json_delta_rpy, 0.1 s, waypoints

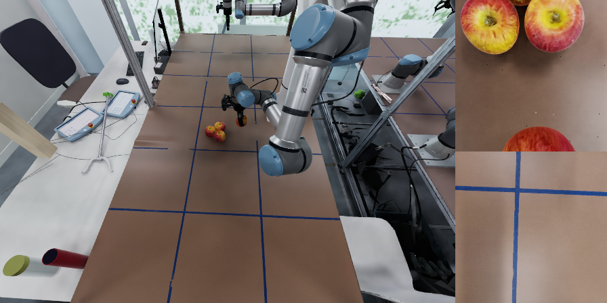R 430 -844 209, -3 -5 -100, 3 -100 5, 88. L 310 244 118, -17 1 -99, -2 -100 0, 71. Camera 370 1104 1006, 2 -57 -82, -100 -3 0

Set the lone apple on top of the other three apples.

{"left": {"position": {"x": 69.6, "y": 11.1, "z": 17.4}, "rotation": {"roll": -0.2, "pitch": -0.5, "yaw": -0.1}, "grip": 0.35}}
